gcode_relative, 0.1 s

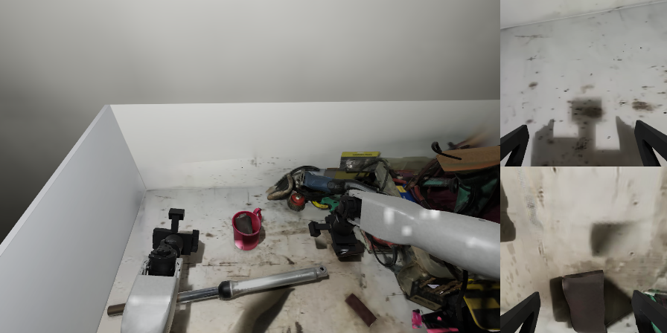R 589 -240 64, 3 0 -100, 100 2 3, 77. L 596 286 108, 79 7 -61, -1 -99 -13, 89. Base. Camera 156 62 836, 72 -1 -69, 0 -100 1

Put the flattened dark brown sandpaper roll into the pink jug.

T1 G91 G1 X0.9 Y-0.8 Z0.0 A-0.2 B0.1 C0.4 S77.6
T2 G91 G1 X0.0 Y0.0 Z0.0 A0.0 B0.0 C0.0 S89.2
